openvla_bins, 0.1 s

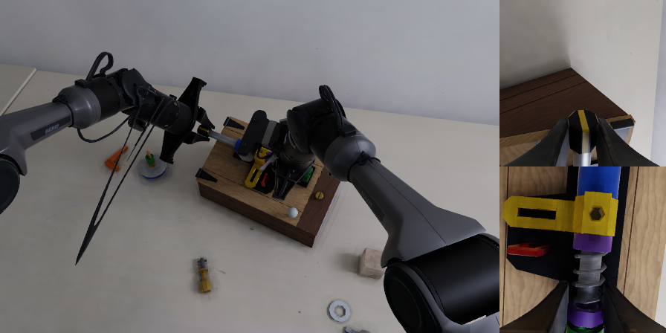R 72 -3 716, -6 25 97, 39 -88 25, 23. L -91 -71 771, 49 20 85, 39 -92 -1, 20. Camera 697, 0 -60 -80

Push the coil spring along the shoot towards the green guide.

128 128 128 128 128 128 0 131 129 127 128 128 128 0
